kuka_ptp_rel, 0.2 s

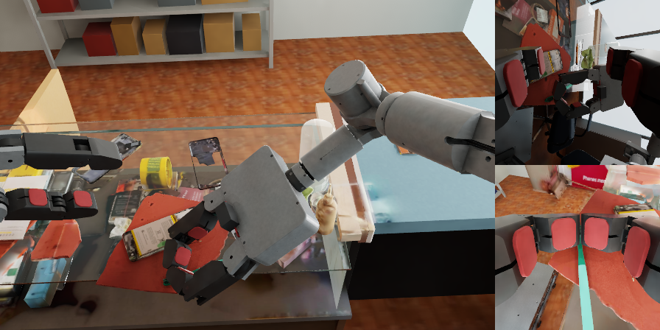R joints 11 103 113 32 -143 -72 78, 394 149 5, -23 78 -58, 96 28 0, 1. L joints 15 65 -89 -94 -83 113 -69, 493 252 161, 40 -76 -51, 2 -55 83, 106. Camera -3 -2 676, 71 0 -71, -3 -100 -3

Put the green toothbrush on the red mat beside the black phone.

R: PTP_REL {A1 -0.28, A2 0.62, A3 0.10, A4 -0.71, A5 0.02, A6 0.11, A7 0.56}
R: GRIP(0.0)
